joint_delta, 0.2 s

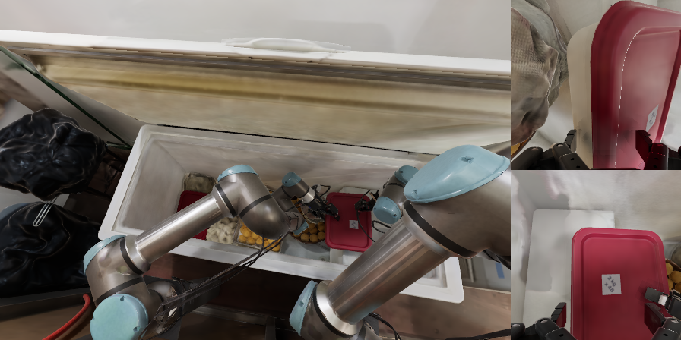R joints 58 -47 121 -153 -94 -30, 430 -429 447, -22 5 -97, 2 100 5, 88. L joints 41 3 67 -188 -141 -231, 420 -308 311, -39 -74 -55, 0 -60 80, 71. Camera 182 -47 1456, 36 12 -92, 15 -99 -7

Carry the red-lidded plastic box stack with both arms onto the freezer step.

R492464509515499493500 L495488509515513503499
